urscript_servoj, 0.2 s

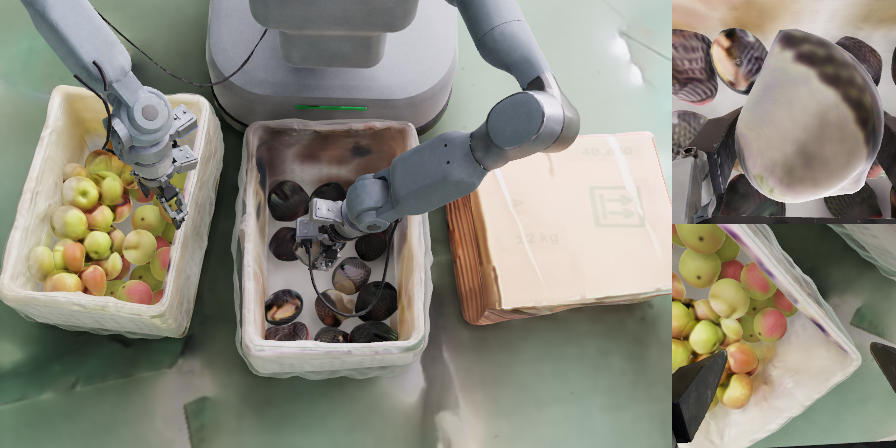R joints 85 28 -136 125 1 -6 -54, 366 -313 404, 20 -4 -98, 71 70 11, 94. L joints 150 71 -73 -98 -76 21 5, 377 -35 213, 3 -38 -92, -100 -3 -2, 69. Camera 933 -4 1924, -34 1 -94, -2 100 2
servoj([1.4890, 0.4877, -2.3675, 2.1844, 0.0237, -0.0979, -0.9369]) # right
rq_move(20) # right
servoj([2.6116, 1.2335, -1.2680, -1.7156, -1.3286, 0.3730, 0.0846]) # left
rq_move(80) # left

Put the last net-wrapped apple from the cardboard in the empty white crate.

servoj([2.6664, 1.2682, -1.2575, -1.6561, -1.3167, 0.3626, 0.0731]) # left
rq_move(184) # left
